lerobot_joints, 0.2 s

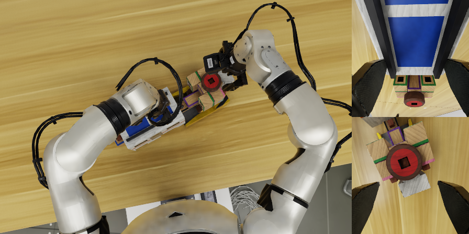R joints -82 -55 83 28 28 20 73, 348 -169 205, 5 22 -97, 100 -3 4, 71. L joints -102 22 -105 20 88 -54 23, 299 -11 172, 7 -23 -97, 95 32 0, 64. Camera 126 -11 894, 19 -4 -98, -18 -98 0
{"right_j1.pos": -81.9, "right_j2.pos": -55.3, "right_j3.pos": 82.6, "right_j4.pos": 27.7, "right_j5.pos": 27.6, "right_j6.pos": 19.9, "right_j7.pos": 73.3, "right_grip.pos": 88, "left_j1.pos": -101.8, "left_j2.pos": 22.4, "left_j3.pos": -105.0, "left_j4.pos": 20.3, "left_j5.pos": 88.2, "left_j6.pos": -53.9, "left_j7.pos": 22.9, "left_grip.pos": 80}

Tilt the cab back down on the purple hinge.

{"right_j1.pos": -83.1, "right_j2.pos": -51.0, "right_j3.pos": 85.4, "right_j4.pos": 36.7, "right_j5.pos": 21.0, "right_j6.pos": 7.0, "right_j7.pos": 77.4, "right_grip.pos": 90, "left_j1.pos": -101.8, "left_j2.pos": 22.4, "left_j3.pos": -105.0, "left_j4.pos": 20.3, "left_j5.pos": 88.2, "left_j6.pos": -53.9, "left_j7.pos": 22.9, "left_grip.pos": 29}
